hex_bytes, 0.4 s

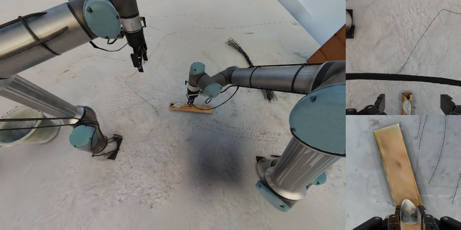R 112 683 483, 0 100 1, -40 1 -92, 29. L -165 384 520, 0 100 0, 13 0 99, 87. Camera 747, -3 87 50, 100 3 0

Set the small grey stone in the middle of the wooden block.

802802862800800800EFB800800800800800800000
